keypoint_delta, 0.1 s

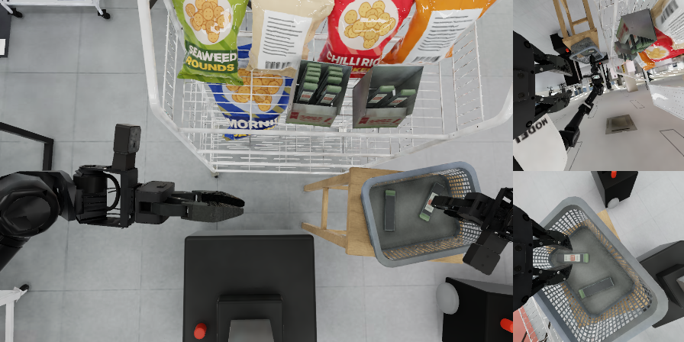R 516 764 -14, 1 100 4, -87 -1 49, 35. L -16 504 -7, 100 -1 -7, -3 -96 -28, 43. Camera 697, 3 99 11, 100 -3 0

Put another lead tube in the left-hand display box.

R497501501497500504505500499 L500500500500496499500504501
